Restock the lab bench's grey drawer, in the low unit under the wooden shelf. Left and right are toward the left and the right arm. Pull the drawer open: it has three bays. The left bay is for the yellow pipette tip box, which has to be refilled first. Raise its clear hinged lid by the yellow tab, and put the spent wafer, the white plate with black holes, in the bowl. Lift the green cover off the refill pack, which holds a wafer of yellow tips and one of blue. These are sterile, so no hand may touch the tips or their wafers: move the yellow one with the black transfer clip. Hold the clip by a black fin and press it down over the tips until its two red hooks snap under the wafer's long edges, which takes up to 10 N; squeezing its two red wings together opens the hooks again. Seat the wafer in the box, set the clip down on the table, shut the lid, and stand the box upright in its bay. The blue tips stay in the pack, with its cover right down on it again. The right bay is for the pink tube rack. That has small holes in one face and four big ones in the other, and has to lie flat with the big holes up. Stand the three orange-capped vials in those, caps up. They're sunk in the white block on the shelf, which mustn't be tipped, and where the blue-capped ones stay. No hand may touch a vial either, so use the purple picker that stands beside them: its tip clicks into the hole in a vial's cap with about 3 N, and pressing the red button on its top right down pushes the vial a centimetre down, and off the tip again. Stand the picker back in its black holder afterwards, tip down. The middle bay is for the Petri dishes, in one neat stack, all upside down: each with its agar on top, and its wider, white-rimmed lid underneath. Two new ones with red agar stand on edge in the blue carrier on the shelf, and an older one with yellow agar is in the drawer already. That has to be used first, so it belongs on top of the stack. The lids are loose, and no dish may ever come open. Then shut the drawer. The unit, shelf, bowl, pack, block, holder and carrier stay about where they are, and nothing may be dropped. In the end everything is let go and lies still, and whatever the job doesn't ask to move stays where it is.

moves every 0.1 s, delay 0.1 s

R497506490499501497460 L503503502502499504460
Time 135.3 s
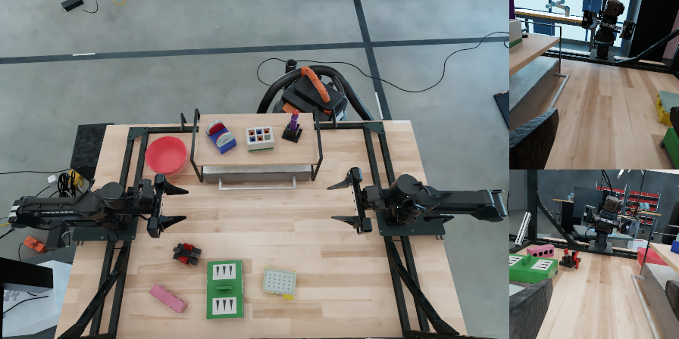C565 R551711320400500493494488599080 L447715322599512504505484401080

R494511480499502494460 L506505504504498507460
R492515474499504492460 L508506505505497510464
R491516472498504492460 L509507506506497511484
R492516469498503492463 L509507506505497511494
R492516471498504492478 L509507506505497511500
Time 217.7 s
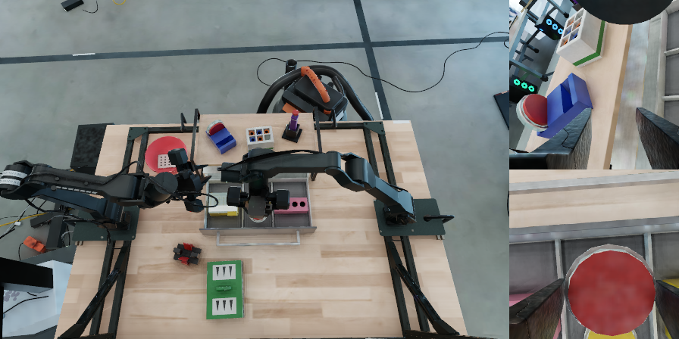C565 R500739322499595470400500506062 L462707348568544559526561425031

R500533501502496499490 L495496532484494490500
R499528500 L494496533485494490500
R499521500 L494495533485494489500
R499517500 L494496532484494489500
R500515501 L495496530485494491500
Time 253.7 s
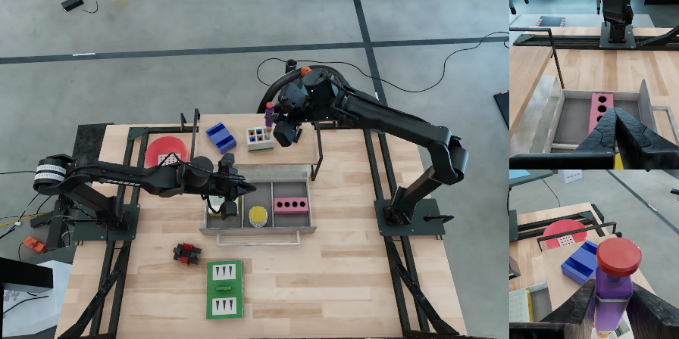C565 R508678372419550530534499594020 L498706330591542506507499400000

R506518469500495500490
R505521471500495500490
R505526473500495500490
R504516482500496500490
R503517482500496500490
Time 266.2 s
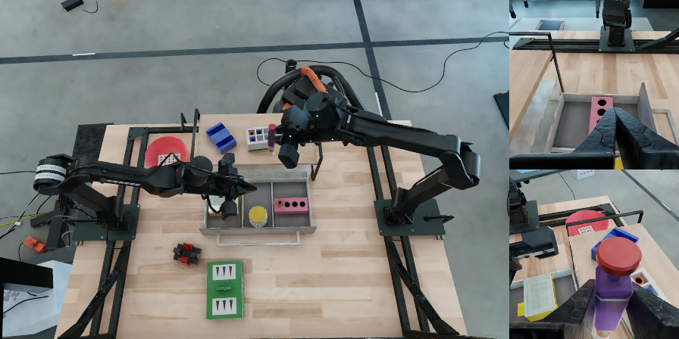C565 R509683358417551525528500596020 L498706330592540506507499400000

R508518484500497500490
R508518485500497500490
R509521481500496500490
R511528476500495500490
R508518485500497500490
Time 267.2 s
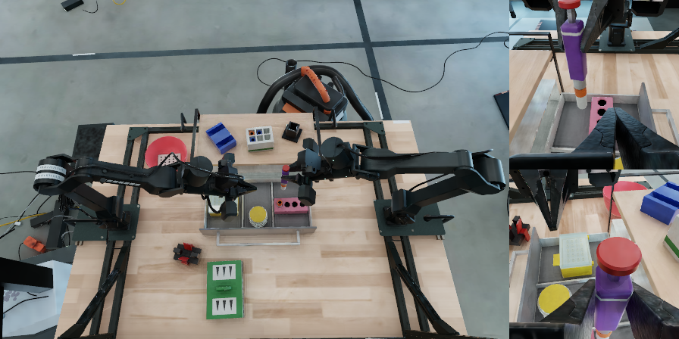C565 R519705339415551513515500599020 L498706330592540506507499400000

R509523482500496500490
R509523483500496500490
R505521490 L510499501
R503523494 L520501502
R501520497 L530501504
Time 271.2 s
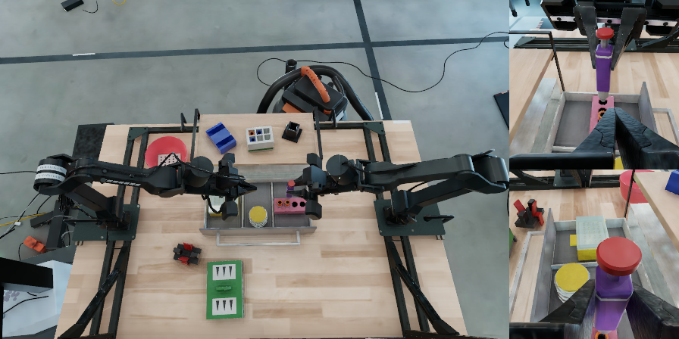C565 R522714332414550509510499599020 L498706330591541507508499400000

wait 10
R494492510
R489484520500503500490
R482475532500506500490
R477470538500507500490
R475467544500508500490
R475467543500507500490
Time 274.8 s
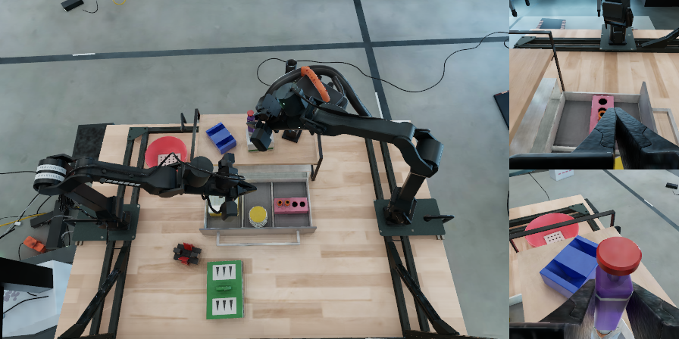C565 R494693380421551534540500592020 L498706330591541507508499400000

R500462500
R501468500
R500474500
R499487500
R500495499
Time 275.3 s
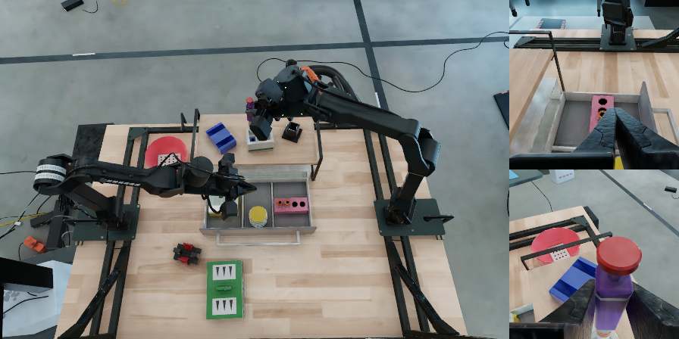C565 R494680380421551534539500592020 L498706330591541507508499400000

hold
hold
hold
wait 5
R507497492500499500490
R513494481500497500490
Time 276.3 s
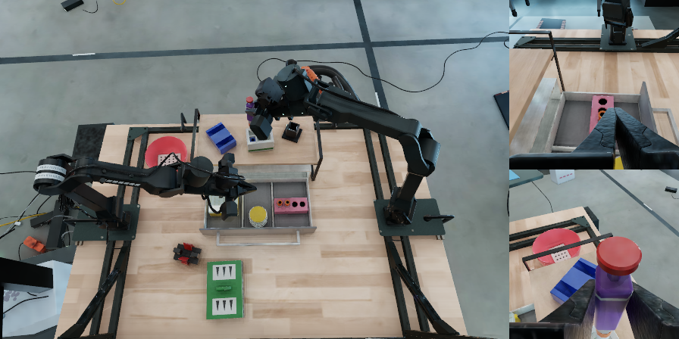C565 R494679380421551534539500592020 L498706330591541507508499400000

R518498473500495500490
R520503471500494500490
R520507472500495499490
R519512474500495499490
R518518474500495500490
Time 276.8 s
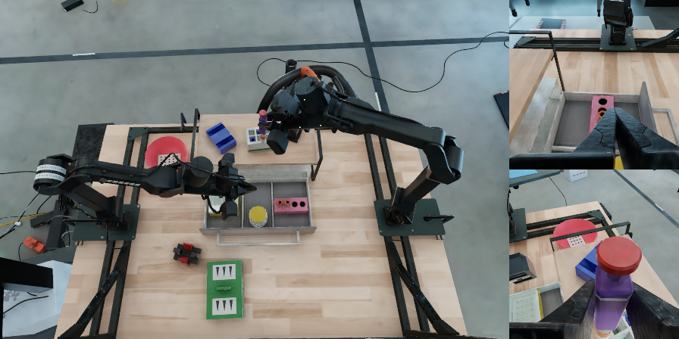C565 R504679367418551528532500595020 L498706330591541507508499400000

R518522474500495500490
R511513484
R510514485500497500490
R513519481500497500490
R516526477500496500490
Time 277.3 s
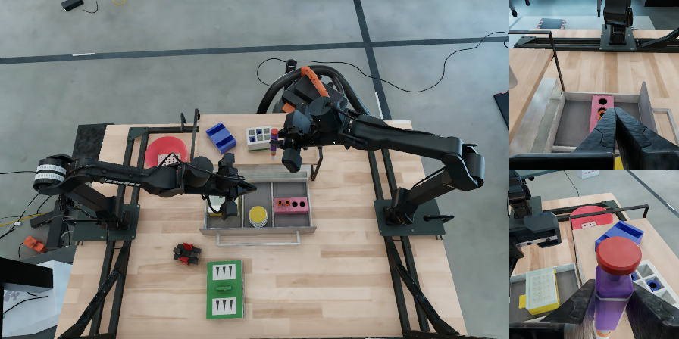C565 R511687357417551522526500597020 L498706330591541507508499400000

R510515486
R510515487500497500490
R513519481500496500490
R516526476500495500490
R510515486
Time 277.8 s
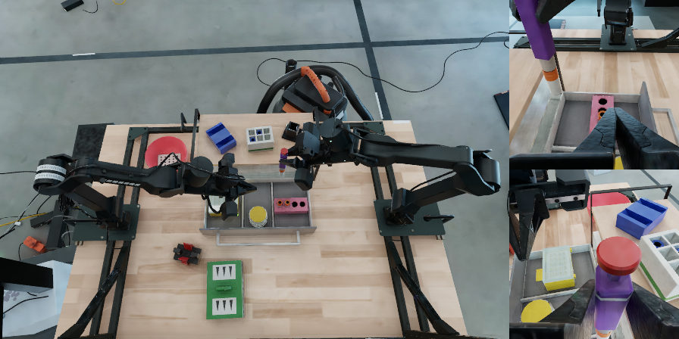C565 R518697347415551517519500598020 L498706330591541507508499400000

R510515486500498500490
R513520482500497500490
R516526477500496499490
R510516486
R510516486500497500490
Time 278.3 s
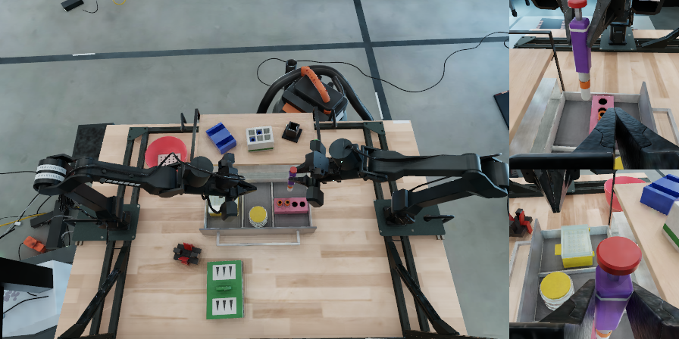C565 R524707338415551512513499599020 L498706330591541507508499400000

R512520483500497501490
R511521484
R506519492500498500490 L512501501
R504521496 L523500503
R502519498 L532499504
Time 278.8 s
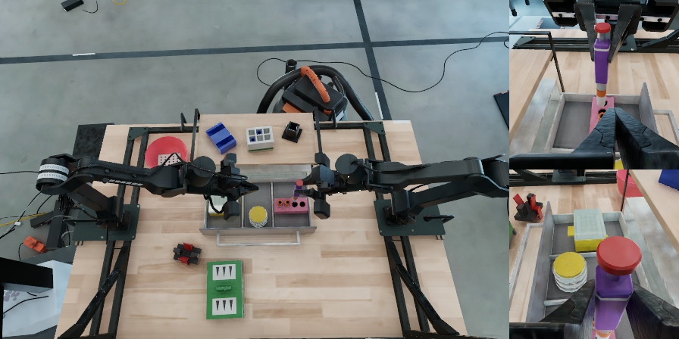C565 R528716332414550509510499599020 L501706330591541507508499400000

R500514498 L536500504
R500511500 L536500503
R500511500 L535499503500500499500
R500510500 L536500503
R500508501 L534499503
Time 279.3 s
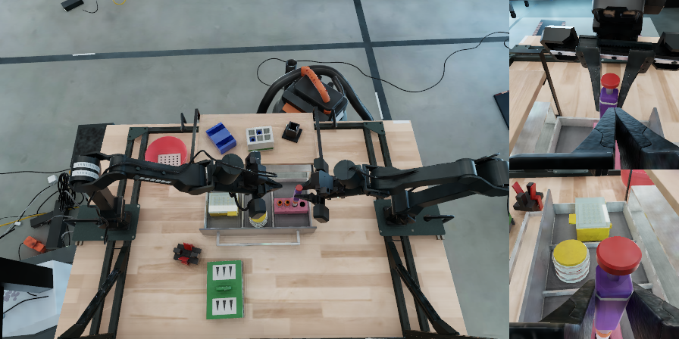C565 R529722332414550509509499600020 L519707332591540507508499400000

R500505500 L530502503
L526505502
L517510501
L509514500
L503517501
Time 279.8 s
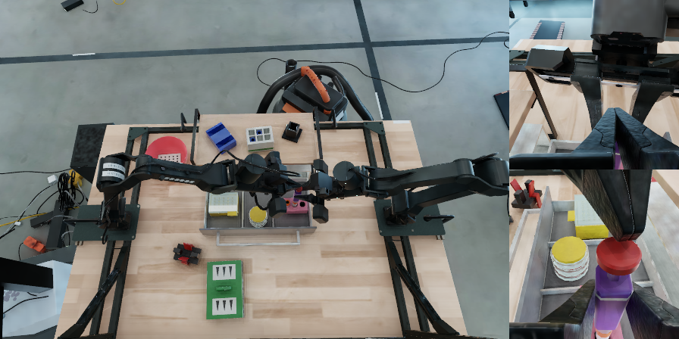C565 R529724332414550509510499600020 L531710333591541507508499400000

L501516499
L500512500
L500505500
L497492500
L495482499
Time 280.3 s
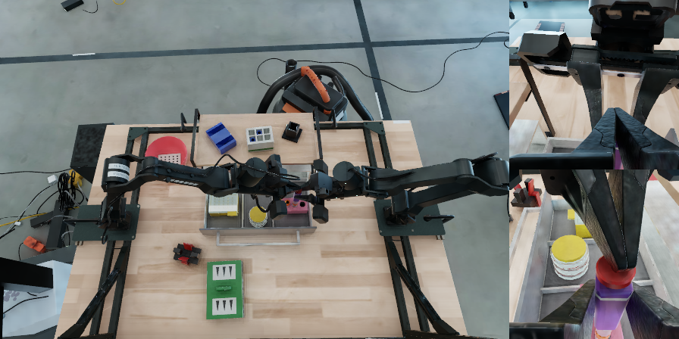C565 R529724332414551509510499600020 L531714333591540507508499400000

L482482497
L470488497
R501492500 L463496496
R501485500 L463498496
R500482500 L467499497
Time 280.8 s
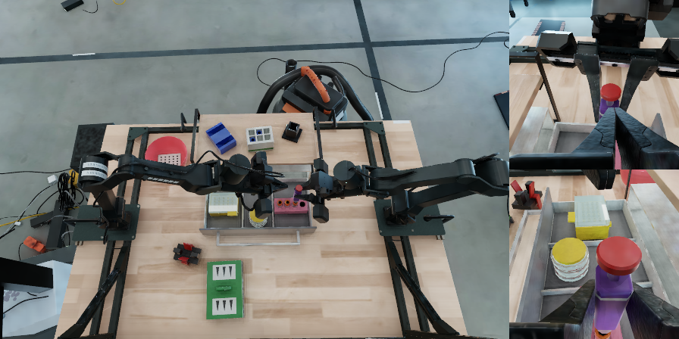C565 R529722332414550509510499600020 L519708332591541507508499400000

R500484500 L470498497
R500486500 L474498497
R500488500 L478499498
R500491500 L483499498
R500493500 L487499498
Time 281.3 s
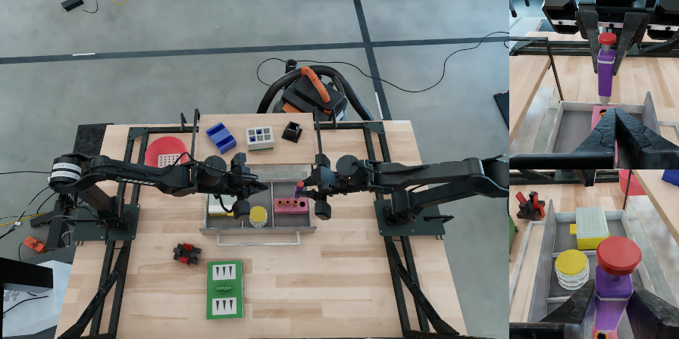C565 R529714332414550509509499600020 L505706330591540507508499400000

R500496500 L489499499
L491499499
L493500498
L494500499
L494500500
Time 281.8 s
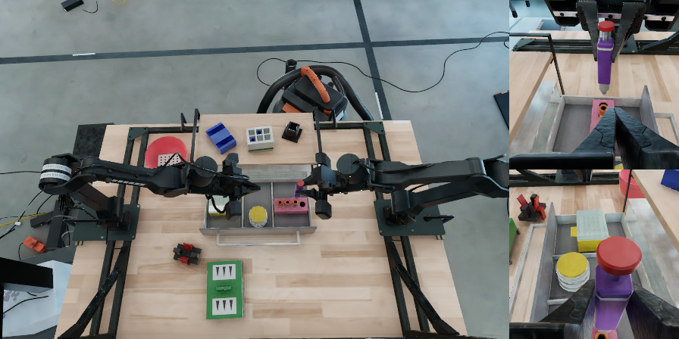C565 R529713332414550508509499600020 L501706330591540507508499400000

L494500499
L495500499
L495500499
L497500499
hold
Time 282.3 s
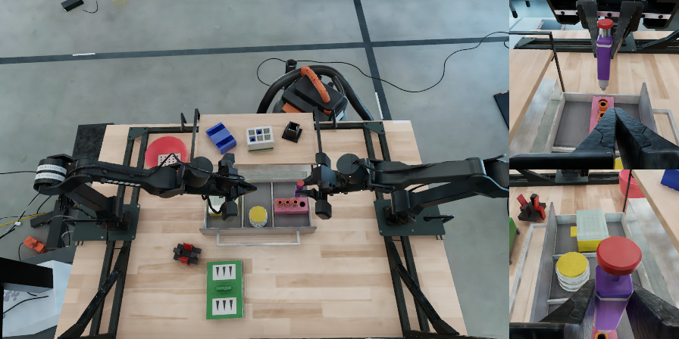C565 R529714332414550509509499600020 L498706330591540507508499400000

hold
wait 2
R500493511500502500490 L500507492500501505500
R499484521500504500490 L500513485499501509500
R499480529500505500490 L499518479499502512500
R499479529500504500490 L498520478499501513500
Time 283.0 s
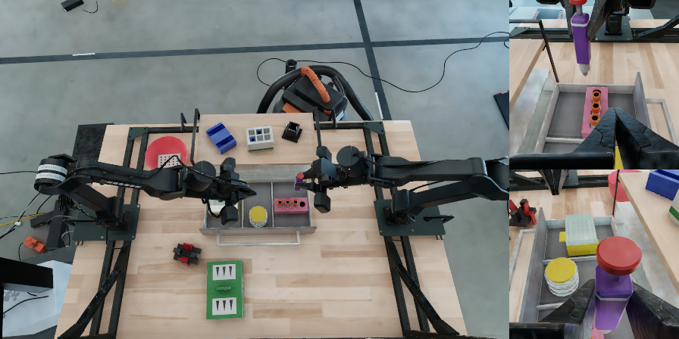C565 R529710338415550512514499599020 L498709326588547505507499400000

R499478530500504500490 L499519478499501513500
R500486519 L499513485500501509500
R500487520500503500490 L499513485500501508500
R499485526499504500490 L499516482499501510500
R499480532500505500490 L499519477499502513500
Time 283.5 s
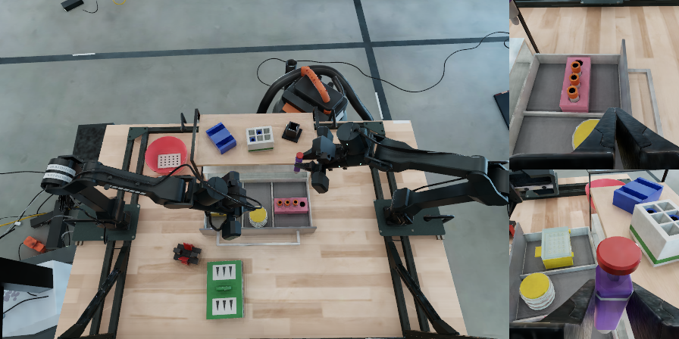C565 R528700352416551519521500598020 L497718315577564504505500400000

R499487522500504500490 L499513484499501509500
R500488522500504500490 L499513484500501509500
R499488529500505500490 L499517481500501511500
R499485535500505500490 L498519477499501513500
R500491523500503500490 L498513484499501509500
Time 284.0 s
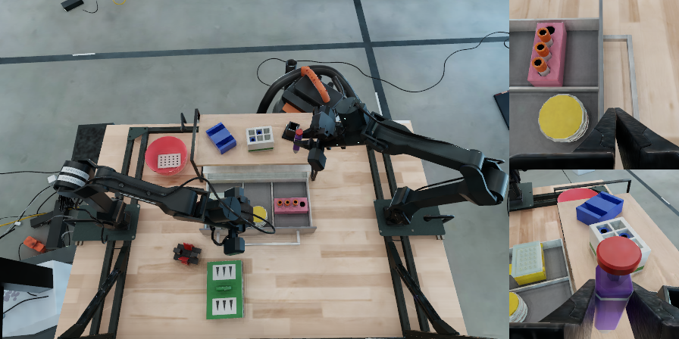C565 R528694365417551525529500596020 L496725307564577502503500400000

R500493524500504500490 L498513484499501508500
R499492530500505500490 L499515481500501510500
R499490537500506501490 L498519477500502512500
R499494523500503500490 L499513485499501509500
R500502521500503500490 L499511486499501507500
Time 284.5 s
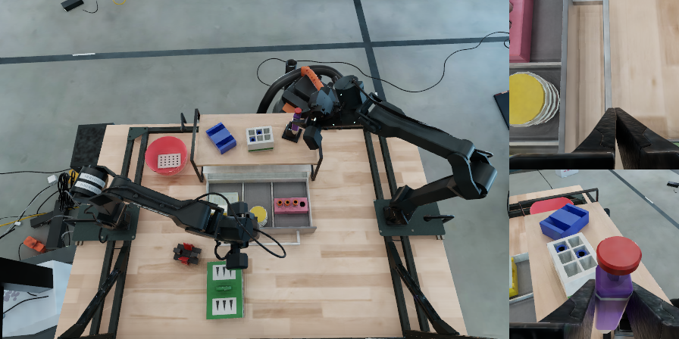C565 R528690379420551531536500593020 L494732298550587500501500400000

R499506524500504500490 L499512485500501508500
R499505519500503500490 L499509488500501506500
R499511506 L499504496
R500516500
R500518500
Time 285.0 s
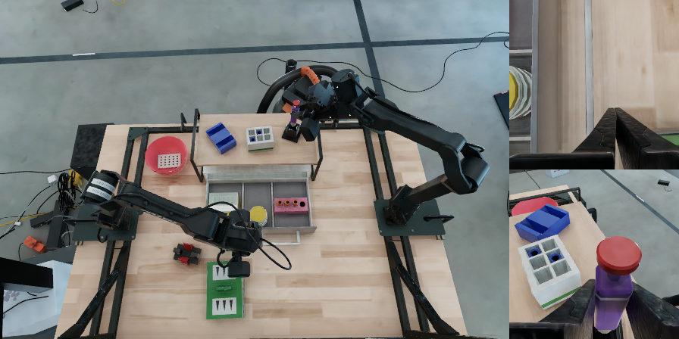C565 R528694387421551535540500592020 L494736294542591500501499400000

R500511500
R500510500
R500510500
R500508500
R500506500
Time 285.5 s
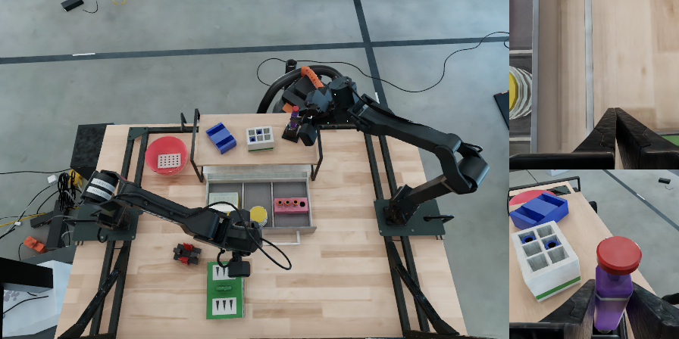C565 R528700387421551534540500592020 L494736294543591500501499400000

R499506500
R500505500
R500506499
R500506499
R500505500
